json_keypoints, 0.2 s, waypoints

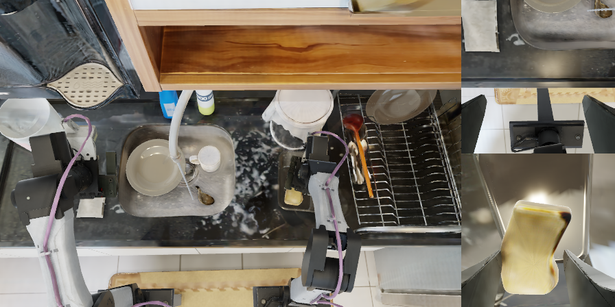R 329 -263 234, 26 2 -96, -25 -96 -9, 55. L 276 267 488, 48 -2 -88, -1 -100 2, 87. Camera 35 -47 1291, 36 -1 -93, -2 -100 0
{"right": {"points": [297.3, -265.8, 350.0, 338.1, -227.4, 237.5, 319.3, -299.3, 230.9]}, "left": {"points": [219.2, 270.2, 593.6, 275.5, 214.0, 489.0, 277.0, 321.0, 487.1]}}

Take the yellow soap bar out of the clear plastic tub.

{"right": {"points": [297.7, -255.4, 427.2, 346.6, -240.6, 317.4, 339.3, -272.8, 314.8]}, "left": {"points": [219.2, 270.1, 593.7, 275.6, 214.0, 489.1, 277.1, 321.0, 487.2]}}
